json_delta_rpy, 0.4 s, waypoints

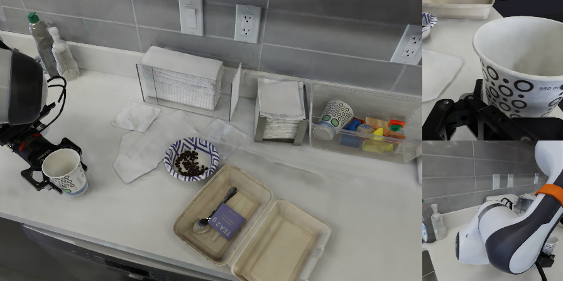R 365 117 47, -26 -90 -34, -96 27 0, 81. Camera 26 -351 735, 63 19 -76, 28 -96 0

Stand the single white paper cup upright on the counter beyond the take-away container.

{"arm": {"position": {"x": -0.3, "y": 1.4, "z": 69.9}, "rotation": {"roll": 0.0, "pitch": 0.3, "yaw": 0.0}}}
